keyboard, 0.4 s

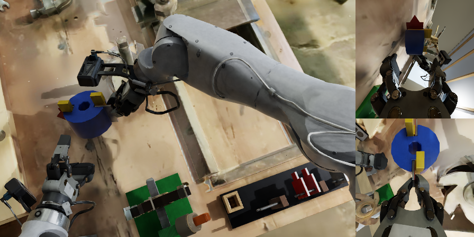R -145 731 260, -58 77 -27, 9 39 91, 5. L -223 706 162, 10 38 92, -20 -90 40, 83. Camera 798, 0 95 32, 100 0 0

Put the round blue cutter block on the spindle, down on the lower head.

R> x5 L> d4 f18 w35 i1 e1 j1 x1
